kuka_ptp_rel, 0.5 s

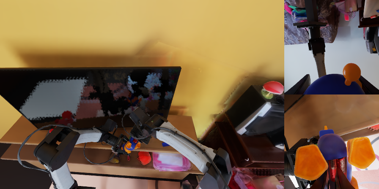R joints 49 99 90 -59 -4 73, 253 2 187, 19 33 -92, -34 -86 -38, 11. L joints -23 105 47 -12 76 -106, 216 38 99, -31 -92 -23, 94 -33 8, 53. Camera -57 -34 836, 70 3 -71, 6 -100 2

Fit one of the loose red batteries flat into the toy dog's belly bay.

R: PTP_REL {A1 0.46, A2 0.27, A3 0.32, A4 -0.36, A5 0.21, A6 0.14}
R: GRIP(0.0)
L: PTP_REL {A1 0.00, A2 -0.02, A3 -0.01, A4 0.04, A5 0.11, A6 0.01}
L: GRIP(13.9)
